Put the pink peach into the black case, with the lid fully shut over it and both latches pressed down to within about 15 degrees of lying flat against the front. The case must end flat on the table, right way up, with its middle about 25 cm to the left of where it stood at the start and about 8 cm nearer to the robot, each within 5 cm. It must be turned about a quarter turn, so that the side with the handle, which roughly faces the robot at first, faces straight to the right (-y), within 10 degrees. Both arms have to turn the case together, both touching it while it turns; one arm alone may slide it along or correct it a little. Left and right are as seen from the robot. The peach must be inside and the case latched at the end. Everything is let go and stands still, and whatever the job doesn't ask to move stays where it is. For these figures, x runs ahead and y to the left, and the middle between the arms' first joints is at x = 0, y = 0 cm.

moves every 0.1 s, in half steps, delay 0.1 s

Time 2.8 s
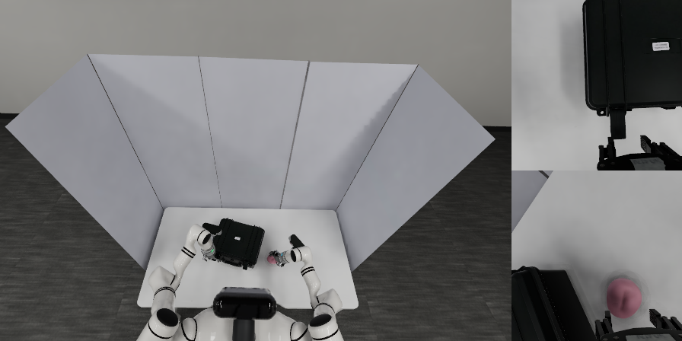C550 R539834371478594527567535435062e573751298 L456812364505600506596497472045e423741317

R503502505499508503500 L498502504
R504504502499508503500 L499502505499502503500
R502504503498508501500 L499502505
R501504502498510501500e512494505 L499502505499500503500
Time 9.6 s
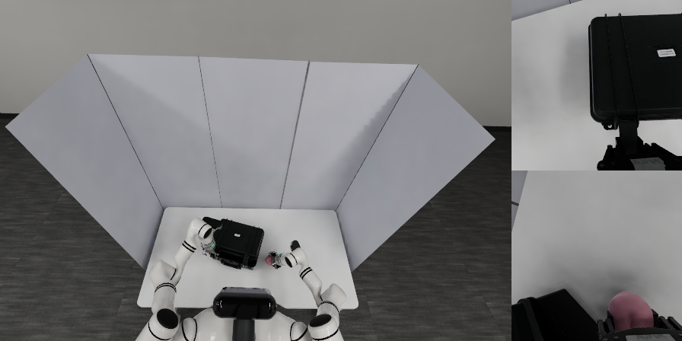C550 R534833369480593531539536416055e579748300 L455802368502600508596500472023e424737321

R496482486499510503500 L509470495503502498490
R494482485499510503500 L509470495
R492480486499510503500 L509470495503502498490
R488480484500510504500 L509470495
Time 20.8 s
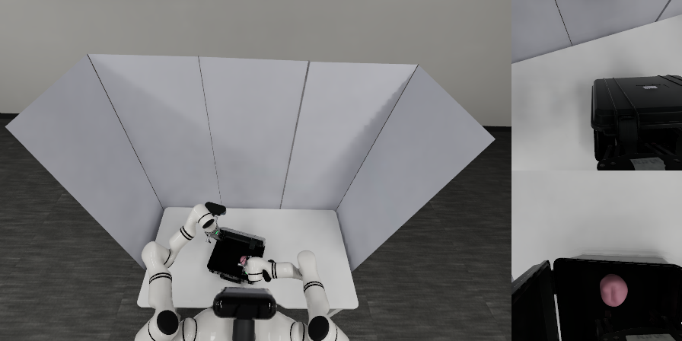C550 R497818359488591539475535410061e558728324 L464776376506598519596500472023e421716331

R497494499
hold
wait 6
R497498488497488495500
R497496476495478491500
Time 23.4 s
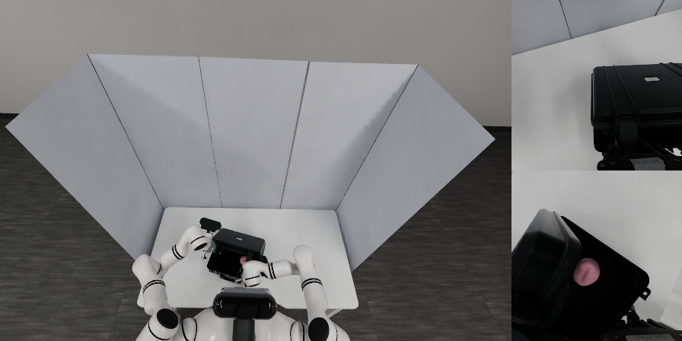C550 R495816341489596525537527411000e554721328 L460785363507596526596500471023e410728322

R497502479499484494500 L494522478503500498490
R498502480500484496500 L495522480
R498502480500482496500 L498522480503498498490
R497504483499484494500 L498522480
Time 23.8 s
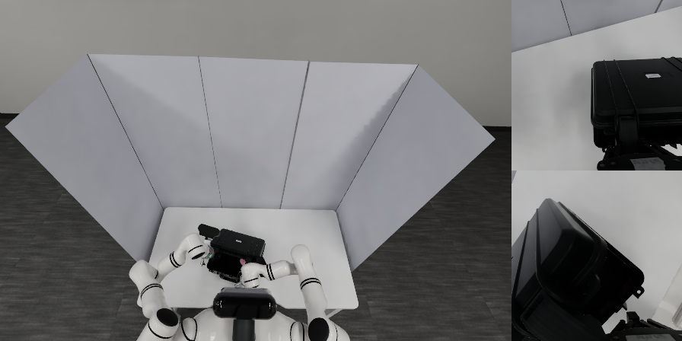C550 R495817337490597524548525416000e552720328 L459790359508596528596501472023e407732317

R496504481499484494500 L499522482503500498490
R498504480500484493500 L499524482505500497490
R499504482500484493500 L497524483
R498504480499482494500e492510495 L498524485503500498490
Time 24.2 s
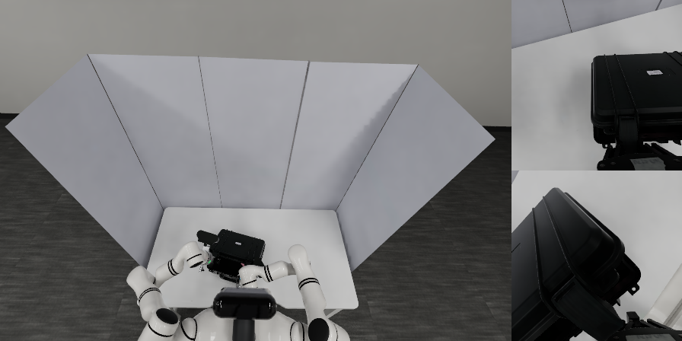C550 R494817334492597522558523422000e549720328 L457794356508595531596501472022e405735312

R499504482499484494500e492510495 L498522485503500498490
R498506480500486496500 L501524486505500497490
R498506480500484496500 L501524486
R499504482500482493500 L501524486503500498490
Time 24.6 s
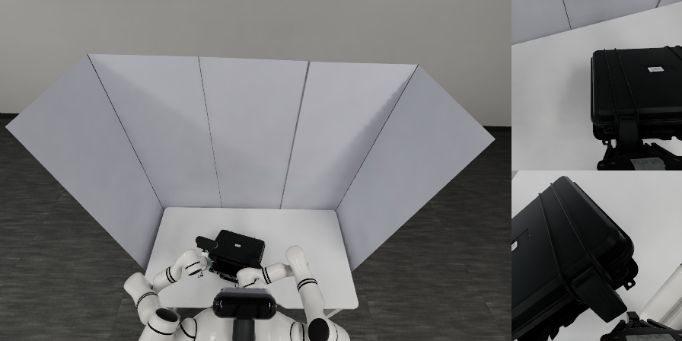C550 R494818330493597521567520429000e547721327 L457799353509594533596501471022e403738307

R499504482500484493500 L502524487505500497490
R499504482500484493500 L502524487
R499506482500484493500 L500524488503500498490
R497504483500484496500 L500524488503500498490
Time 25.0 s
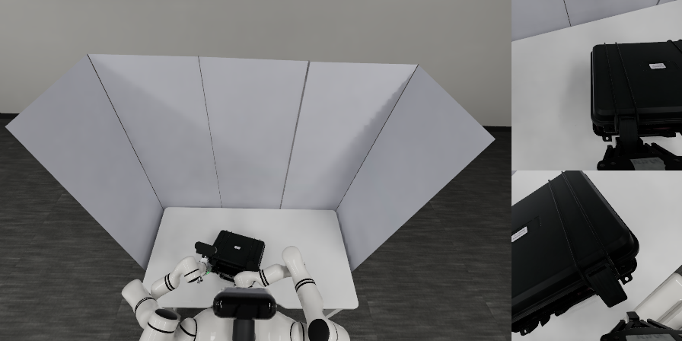C550 R493819327496598521576517437000e544720327 L456804350510593535596501472022e401741301

R498502489500484496500 L501526490505500497490
R500502496501484495500 L501526490
R499502498500484493500 L501526490503500498490
R499502498500484493500 L503526489503500498490
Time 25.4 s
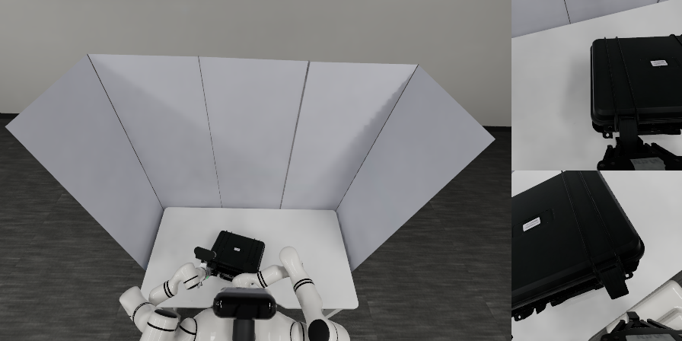C550 R493819325498598521583514446000e542720326 L455810348510592538596501472022e400743295

R500500500501490497500e501508497 L503514494
R500500500501490497500e502508496 L503514494503500498490
R501502497500490496500 L503520494
R501502497501492497500 L503518494
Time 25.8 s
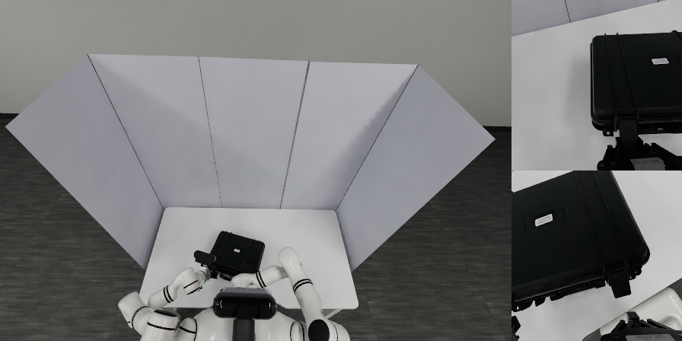C550 R493819326499598521587511452000e541720326 L455814347511591540596501472022e399745291

R499500498501490497500 L504514495
R500500500500488496500 L504514495502500496490
R500500500501490497500 L504516495
L504510495
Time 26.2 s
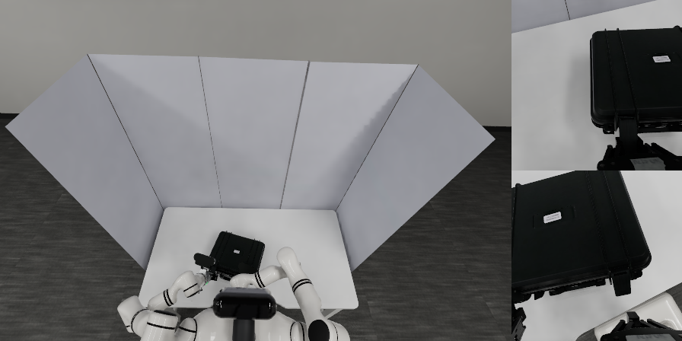C550 R493819326499598521590510458000e540720326 L455817347511591541596501472023e399746288

R499500498501494497500 L505510497
R498500501501492497500 L504512495502500499490
R500500500501492497500 L505510497
R500502500501494497500 L505510497
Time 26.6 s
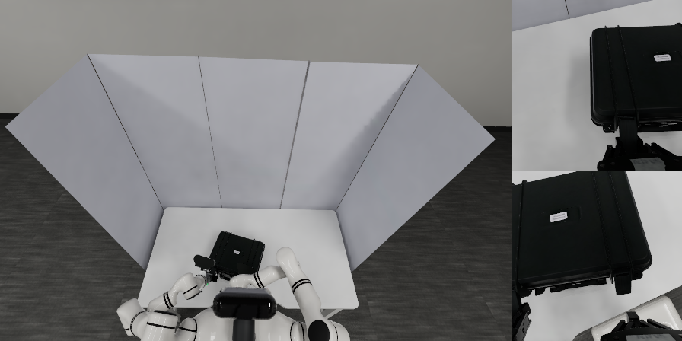C550 R493819325500598522592509462000e539719326 L455819346511590541596501472022e399746286

R500502500501494497500 L505510497
L505508497503500498490
R502500499499496498500 L505506497
R502500499499494498500 L505506497
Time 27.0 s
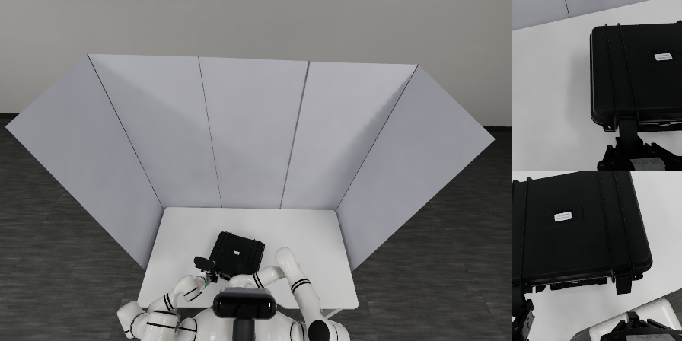C550 R493819325501598522594507465000e538719326 L454821346511590543596501472022e399747284

L505506497
R501500502502496499500 L505506497
L505504497
R500500500501494497500 L505504497
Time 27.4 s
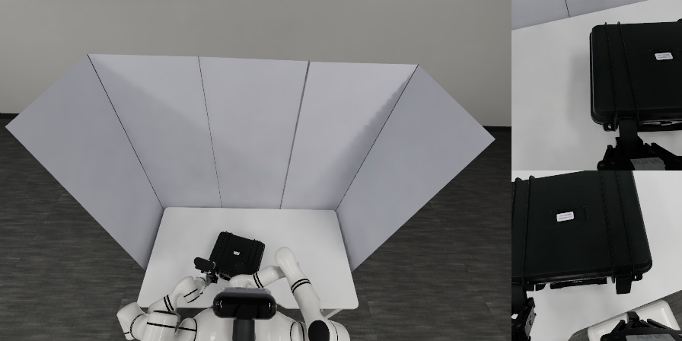C550 R493819326501597522594507468000e538719326 L454822346511590543596501472022e399747283

R499500498501494497500 L505504497
L505504497
L505504497
R502500499499496498500 L505504497
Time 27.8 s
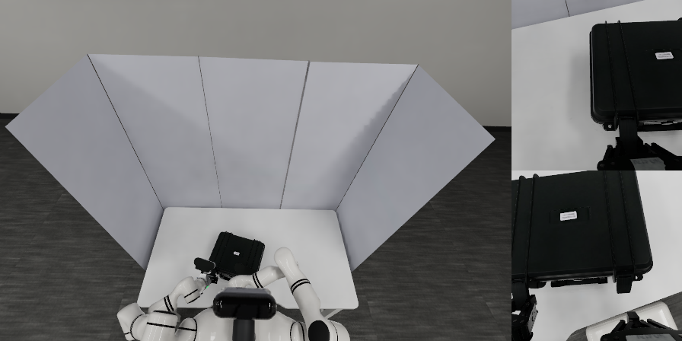C550 R493819325501597523595506469000e537718326 L454823346511590543596501472022e399747283

L505504497501500497490
R501500502502496499500e503508498 L505504497
L505506497
R500502496 L505506497
